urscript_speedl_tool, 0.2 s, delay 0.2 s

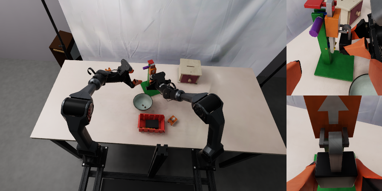R 87 815 643, -31 52 79, 93 0 37, 44. L -31 728 606, 74 50 45, 52 -1 -85, 90. Camera 943, 2 84 54, 100 -2 0

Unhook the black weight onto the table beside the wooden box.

speedl(in_tool([-0.001, -0.002, 0.000, 0.00, -0.02, -0.01]), a=5) # right
rq_move(255) # right
speedl(in_tool([0.000, 0.000, 0.000, 0.00, 0.00, 0.00]), a=5) # left
rq_move(25) # left
